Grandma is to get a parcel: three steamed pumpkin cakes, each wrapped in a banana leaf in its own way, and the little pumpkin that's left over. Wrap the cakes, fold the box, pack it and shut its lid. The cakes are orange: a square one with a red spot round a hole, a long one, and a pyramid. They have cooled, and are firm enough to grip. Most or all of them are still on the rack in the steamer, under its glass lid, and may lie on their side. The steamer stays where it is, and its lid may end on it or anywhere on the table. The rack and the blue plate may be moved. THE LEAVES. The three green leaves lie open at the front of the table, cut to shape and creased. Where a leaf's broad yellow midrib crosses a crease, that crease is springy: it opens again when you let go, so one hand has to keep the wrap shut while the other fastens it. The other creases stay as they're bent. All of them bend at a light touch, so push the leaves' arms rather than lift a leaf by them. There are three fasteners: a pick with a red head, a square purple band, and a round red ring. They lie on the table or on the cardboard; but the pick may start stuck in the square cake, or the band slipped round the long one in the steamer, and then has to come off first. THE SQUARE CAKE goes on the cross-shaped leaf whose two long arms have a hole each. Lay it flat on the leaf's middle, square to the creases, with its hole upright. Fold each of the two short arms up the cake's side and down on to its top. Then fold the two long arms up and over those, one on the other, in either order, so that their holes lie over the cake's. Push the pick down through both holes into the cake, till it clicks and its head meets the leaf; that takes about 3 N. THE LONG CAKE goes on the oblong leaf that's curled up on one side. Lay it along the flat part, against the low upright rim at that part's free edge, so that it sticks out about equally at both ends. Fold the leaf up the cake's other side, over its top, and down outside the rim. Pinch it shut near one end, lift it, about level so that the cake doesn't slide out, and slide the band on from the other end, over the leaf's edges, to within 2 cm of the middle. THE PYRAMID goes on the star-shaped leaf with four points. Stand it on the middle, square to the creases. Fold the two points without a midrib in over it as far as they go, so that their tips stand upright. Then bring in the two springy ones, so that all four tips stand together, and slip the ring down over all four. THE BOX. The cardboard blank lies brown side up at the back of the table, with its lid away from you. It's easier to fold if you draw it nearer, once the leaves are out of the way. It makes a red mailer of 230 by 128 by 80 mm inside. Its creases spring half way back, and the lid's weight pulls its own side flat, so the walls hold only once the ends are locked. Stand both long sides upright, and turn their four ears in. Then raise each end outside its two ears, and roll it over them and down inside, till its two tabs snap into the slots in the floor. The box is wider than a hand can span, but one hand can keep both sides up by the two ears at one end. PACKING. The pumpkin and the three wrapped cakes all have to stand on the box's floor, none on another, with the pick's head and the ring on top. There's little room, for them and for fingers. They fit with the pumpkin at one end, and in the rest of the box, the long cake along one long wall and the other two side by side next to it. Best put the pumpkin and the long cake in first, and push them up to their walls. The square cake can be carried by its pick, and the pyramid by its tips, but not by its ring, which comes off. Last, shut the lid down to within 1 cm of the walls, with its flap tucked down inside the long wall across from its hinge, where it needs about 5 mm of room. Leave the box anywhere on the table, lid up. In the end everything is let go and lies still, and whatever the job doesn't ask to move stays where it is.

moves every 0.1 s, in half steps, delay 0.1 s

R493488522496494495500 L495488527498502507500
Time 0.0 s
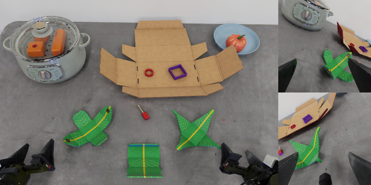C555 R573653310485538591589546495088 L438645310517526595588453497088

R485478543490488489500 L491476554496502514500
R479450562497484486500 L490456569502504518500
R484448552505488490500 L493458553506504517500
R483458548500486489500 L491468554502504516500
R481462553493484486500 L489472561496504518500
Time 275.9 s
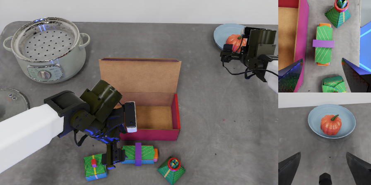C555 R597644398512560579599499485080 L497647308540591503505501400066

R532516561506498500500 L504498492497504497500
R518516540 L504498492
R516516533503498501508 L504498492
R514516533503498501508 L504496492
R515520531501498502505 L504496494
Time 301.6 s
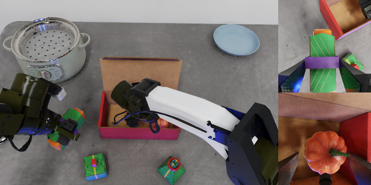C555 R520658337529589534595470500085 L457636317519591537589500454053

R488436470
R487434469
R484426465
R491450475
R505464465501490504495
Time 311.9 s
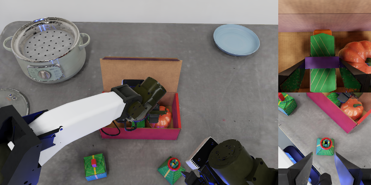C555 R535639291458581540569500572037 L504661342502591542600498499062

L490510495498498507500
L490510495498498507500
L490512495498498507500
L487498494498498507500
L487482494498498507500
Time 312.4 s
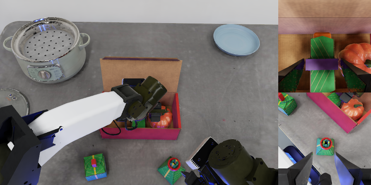C555 R535639291458581540569500572037 L505661342503591542600497499061

L487458494498500507500
L487444492497500510500
R493524511500502500500 L482440485495500510500
R487548524500504500500 L478440480495498510500
R483554529500506500500 L478446478495498510500
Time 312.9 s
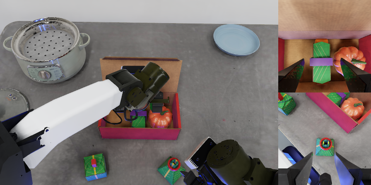C555 R535642293459582540570500571037 L505646342503590543600496499061

R481538526 L466470457500494511494
R484528520 L454494436501490510494
R486524515 L454502434503490509500
R488522513 L455506437505488509495
R488520513 L453510438507488508495
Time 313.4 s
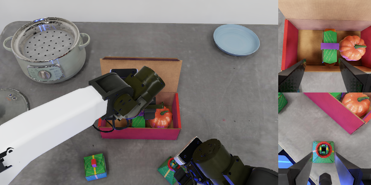C555 R532651297460582541572500570037 L498639331500589545600498503055

R489518510 L453512438507488508500
R492510507 L454510440507488508494
R495504504 L453510438507486508495
L451512439507488508500
R500502500500500500463 L448512436507488508495
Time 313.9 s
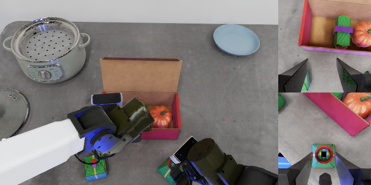C555 R531654299459581541572500570037 L489640316496587549599498511047

R500502500500500500463 L448510436507486508495
R500502500500500500478 L452508441507488508500
R500500500500500500486 L462508463505490509500
R500500500500500500486 L464508470505492509495
R500500500499500498486 L466506469505492509495
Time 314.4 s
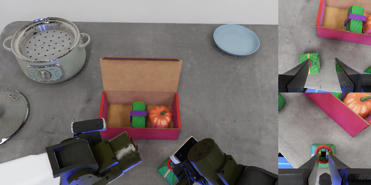C555 R531654299459581541571500570015 L482641302493585553598497518040

L466506469504494511500
L469506477504494511500
L470506481503494509500
L473504484503496509500
L475502488503496509500
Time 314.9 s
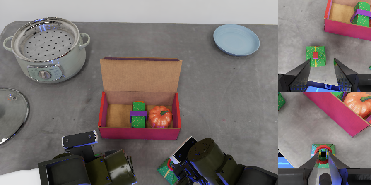C555 R531654299460582541571500570015 L478641296491584554598497521037

L475502488503496509500
L476504487504498511500
L476504487504498511500
L479502495503498509500
L480502498503498509500
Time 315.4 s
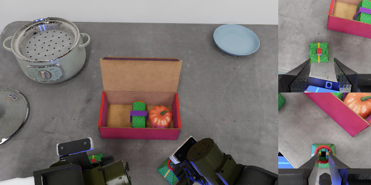C555 R531654299460582541571500570015 L477641294490583554597497523037

L484502502503498509500
L484502502503500509500
L484502502503500509500
L484502502503500509500
L484502502503500509500
L484502502503500509500
L485502501503500509500
L486502503503500509500
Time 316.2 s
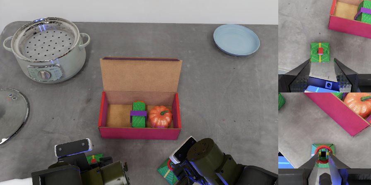C555 R530654299460582541571500570015 L476641294490583554597496523037

L486502503503500509500
L485502501503500509500
L485500501503500509500
L486500503503500509500
L484502503503500509500
L484502502501500510500
L484502502503500509500
L484502502503500509500
L484502502503500509500
L486502503501500510500
L486502503503500509500
L485502501503500509500
L485502501503500509500
L485502501503500509500
L484500502503500509500
R500482500 L484500502501500510500
R500464500 L484502502501500510500
R494438506 L484502502501500510500
R487424511 L485504501501500510500
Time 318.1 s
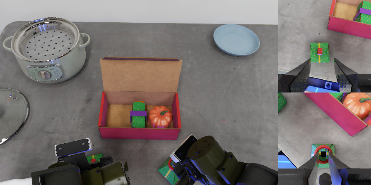C555 R531651299460583540571500570015 L476641294490583555597496523037

R488440508 L485504501501500510500
R485446512 L484504502501500510500
R480440515 L484502502503500509500
R474428522 L485502499503500509500
R464444530503486501490 L485502501503500509500
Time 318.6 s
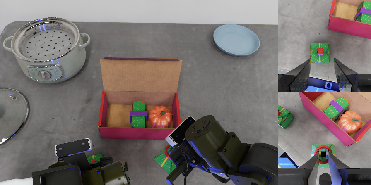C555 R526635302460582540571500570015 L476641294490583555597496523037

R452464538502472499490 L484502502501500510500
R464482525502476499490 L484502502501500510500
R462490524503476501490 L481530511501500510500
R454492533503472501490 L479560518501500510500
R453494535503472501490 L483560519503500509500
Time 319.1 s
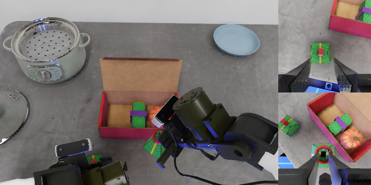C555 R518629309455583534560500580015 L475645295489583554597497524037

R447492537503468503490 L487548517503502508500
R439492543503464503490 L486542520503502508500
R452494532503470503490 L486530515503502508500
R453494529503468501490 L488526513503502508500
R444492539503464501490 L486526513501502508500
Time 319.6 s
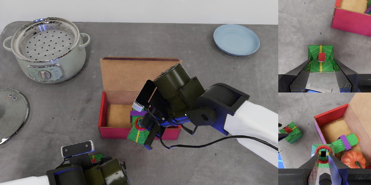C555 R507629319448583523541500591015 L474655299489583555597497524037

R454496531501470502490 L484522510501502508500
R458500525501472502490 L489512504501502508500
R454498527501470502490 L489506500501500508500
R453498529501470502490 L487504498499500509500
R473500514500480500490 L487504498499500509500
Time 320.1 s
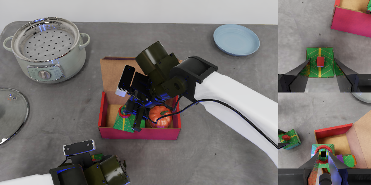C555 R495629329444582511518499598015 L475657301489582556597497524037

R480500509498484501490 L484504497499500509500
R476498510499484503490 L483506495499500509500
R475500513499484503490 L483506495499500509500
R480502509498486501490 L484506497499500509500
R483500506498488501490 L484506497499500509500
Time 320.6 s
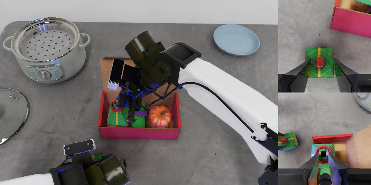C555 R491629332444582506509499600015 L475657301489582556597497524037

R485502505499488503490 L484506497499500509500
R485502505497490503490 L486506496499500509500
R485500505497490503490 L486504496499500509500
R486500503498490501490 L487502498500500506500
R491500499498492501490 L489502498500500506500
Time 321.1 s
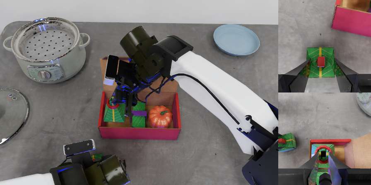C555 R488629334443582503503499600015 L474658300488583555597498524037

R494502496 L489504498500500506500
R494502496 L489502498500500506500
R495502498 L491502499500500506500
R495502498 L491502499500500506500
R495502498 L491502499
R495502498 L489502498500500506500
R495502498 L489502498502500506500
R495502498 L489502498500500506500
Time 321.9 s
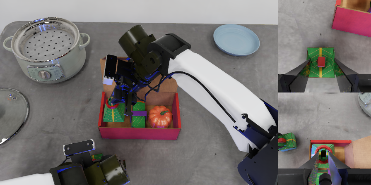C555 R487629334444583501501499600015 L474658300488583555597498524037

R495500498 L491502499500500506500
R496502499 L491502499
R496502499 L489502500
R496500499 L489502500
L491502499
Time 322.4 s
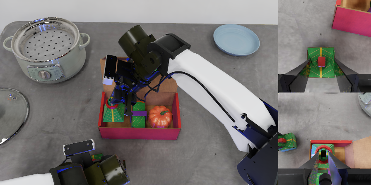C555 R487629334444583501501500600015 L474658300488583555597498524037

L490502497
R497502497 L489502498
L489502498
L490502497502500506500
L491504499500500506500
L491502499500500506500
L489500500
L489502500
L489502500
L489502500
L489502500
L489502500
L490502497
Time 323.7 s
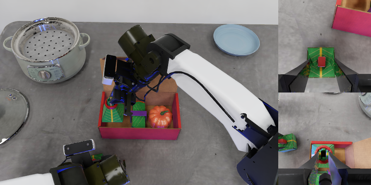C555 R487629334443582500500500600015 L474658300488583555597498524037

R505516507 L490502497502500506463
R507532514 L491502499502500506463
R505546513 L492500501501500504478
R500550511 L494500500501500504490
R496550506 L494502500501500504490
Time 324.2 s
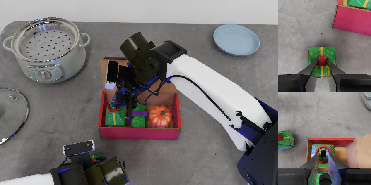C555 R488637335444583499500501600015 L473658300487583555597499524012

R496546506 L494500500501500504490
R496546506 L494500500
R496546508 L494500500
R496534501 L494500500
R499526496 L494500500
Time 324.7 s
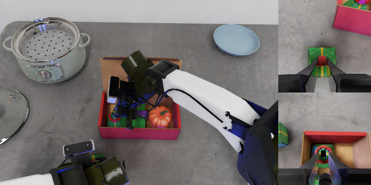C555 R487650335444583499500501600015 L473658300487583555597499524012

R498514488 L494500500
R498504484 L494500500
R500504487 L494492502
R501506497 L496484501
R504506501 L499470503
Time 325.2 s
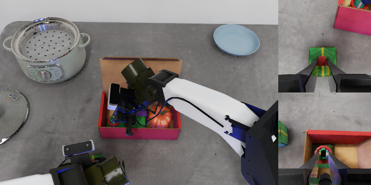C555 R487653333442581500499499600015 L473657300486582555597501523012

R504506499 L502458506500502500490
R504506499499504498516 L503440509502506499490
R504506499499504498516 L502428512500508500490
R504504499499502498512 L501448508
R503474503 L501448510498506501490
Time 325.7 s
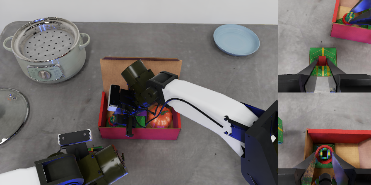C555 R487654332442582500500500600028 L473645302488582556598500520012

R505450502 L505436513498506501490
R513432500 L514434540499510498490
R522426497501502502500 L517448560499512498490
R542434494503502508500 L521476567500510500490
R557442493505500513500 L525490565499510498490
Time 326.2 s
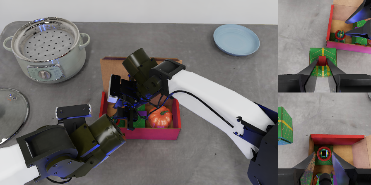C555 R489642332441581501500499600029 L475632310491582556599501515012

R563444493505498515500 L527498565501510496490
R537464496503498509500 L521496541501508496490
R540470505504498511500 L521494543502506495490
R555474511505498513500 L524494555501506496490
R568462519506498517500 L526496569502508495490
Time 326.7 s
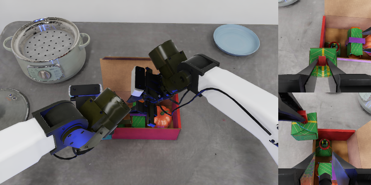C555 R500633332433574502500497600029 L478633322493583555599502510012

R564466526508498516500 L528496569502508495490
R564478531505496515500 L528494567502508495490
R565486534505496513500 L528494567502508495490
R541490520503496508500 L521494543502506495490
R540492522503498508507 L521496543502506495490
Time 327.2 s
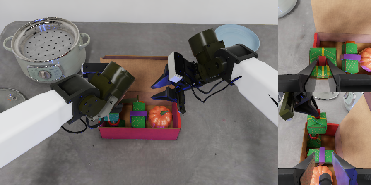C555 R515627340424565506501492600029 L483633337495583555600502506012

R548490530504498511507 L524494555502508495490
R565488541505498513500 L526496569502508495490
R540492522503498509500 L520496546502506495490
R538490518501496510500 L515496520502504495490
R548488528502496512500 L510494505502502495490
